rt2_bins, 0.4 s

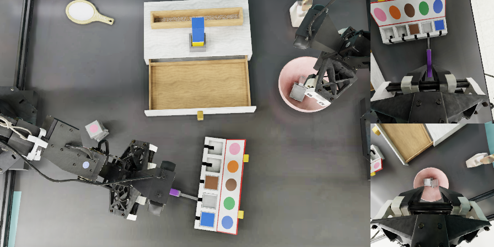R 119 -249 97, 14 25 -96, 88 -48 0, 44. L -121 87 30, -11 -40 -91, -97 25 1, 13. Camera -164 -9 804, 23 4 -97, 3 -100 -4

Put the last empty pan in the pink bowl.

0 92 150 124 131 123 152 83 128 128 128 128 128 127 255
